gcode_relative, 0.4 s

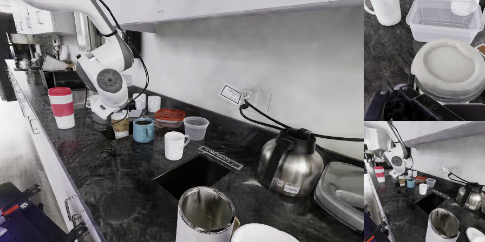R 568 138 96, 59 60 -53, 71 -71 -1, 88. Camera 36 -500 364, 81 46 -36, 51 -86 6

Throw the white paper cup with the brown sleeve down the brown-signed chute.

G91 G1 X-0.3 Y-1.1 Z0.0 A-8.9 B8.6 C-0.8 S88.6
